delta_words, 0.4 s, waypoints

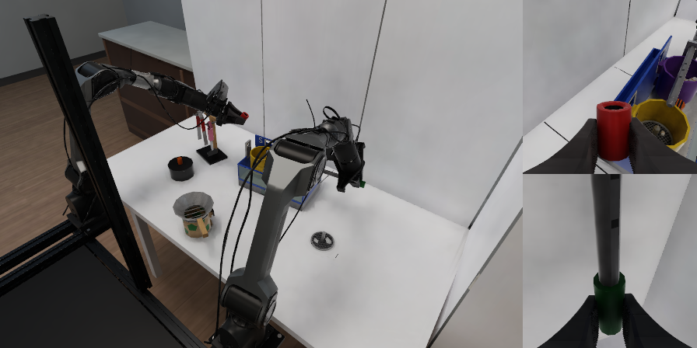R 281 623 741, 42 89 17, 47 -37 80, 20. L -64 550 978, 90 43 0, 0 0 -100, 24. Camera 764, 0 63 78, 100 0 0

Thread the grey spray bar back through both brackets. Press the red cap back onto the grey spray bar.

R left 52 down 1 away 29 cw 1 tipleft 1 close 20 L tipaway 0 close 24
